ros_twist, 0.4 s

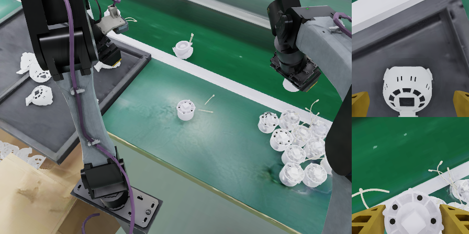R 436 -58 138, 42 -28 -86, -49 -87 4, 48. L 362 473 65, 32 -14 -94, -45 -89 -2, 78. Camera -133 8 698, 49 24 -84, 43 -90 0

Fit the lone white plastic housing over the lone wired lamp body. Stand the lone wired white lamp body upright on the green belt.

right_twist: {linear: {x: 0.117, y: 0.001, z: -0.077}, angular: {x: 0.01, y: 0.00, z: 0.13}}
right_gripper: {position: 0.042}
left_twist: {linear: {x: 0.000, y: 0.001, z: -0.014}, angular: {x: 0.01, y: 0.00, z: 0.00}}
left_gripper: {position: 0.079}
